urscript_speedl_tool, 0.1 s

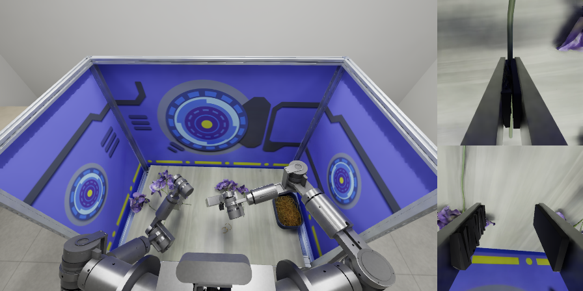R -28 1106 522, -20 93 32, -95 -11 -29, 40. L -268 1175 550, -9 100 1, 14 0 99, 1. Camera 1312, -1 75 67, 100 2 0

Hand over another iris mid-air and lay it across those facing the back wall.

speedl(in_tool([-0.021, 0.066, -0.077, -0.08, 0.05, -0.42]), a=5) # right
rq_move(148) # right
speedl(in_tool([0.000, 0.000, 0.000, 0.00, 0.00, 0.00]), a=5) # left
rq_move(255) # left
